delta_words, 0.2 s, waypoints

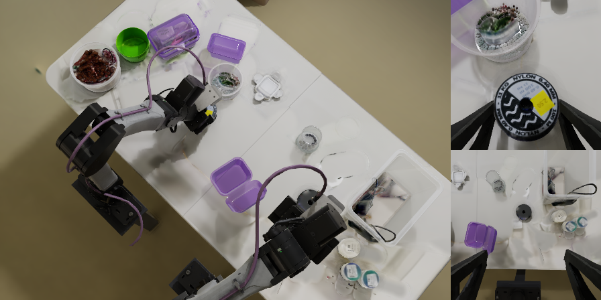R 177 1071 105, 29 90 33, 73 2 -69, 90. L -70 1338 457, 40 87 29, 59 0 -80, 71. Camera 1379, 0 97 25, 100 0 0

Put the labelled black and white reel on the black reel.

L left 2 down 2 near 1 tipaway 0 close 15
